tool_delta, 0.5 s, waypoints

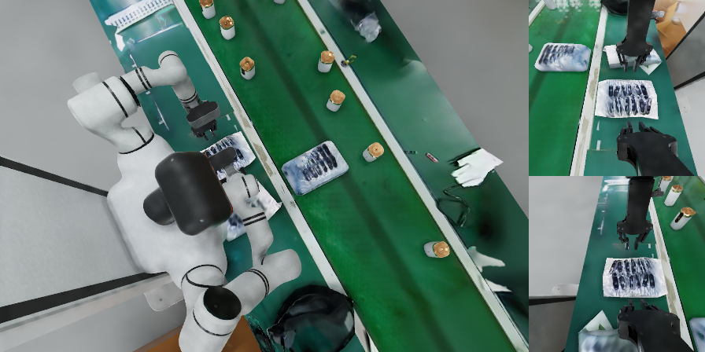R -107 1140 230, -18 94 30, 86 0 51, 23. L -190 1141 375, 18 94 -29, -86 0 -50, 23. Camera 1223, 0 98 19, 100 0 0

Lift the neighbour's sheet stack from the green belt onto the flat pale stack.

R489502521498500503499 L493495525499500503499
